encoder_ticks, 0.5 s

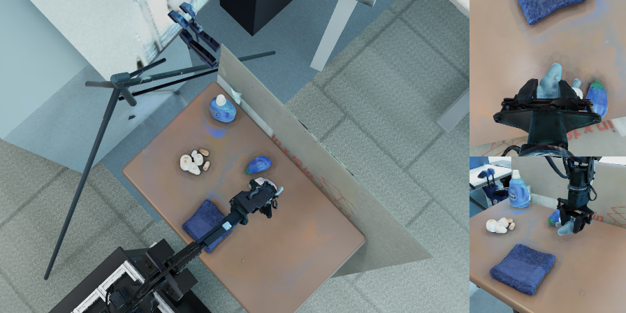R joints -4 31 -9 1 66 12, 400 -31 48, 0 -1 -100, 29 96 -1, 28. Camera 290 -56 1185, 12 13 -98, 72 -69 0
2000,2403,1948,2058,2799,2181,28

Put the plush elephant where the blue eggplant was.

1996,2447,1945,2060,2765,2174,41
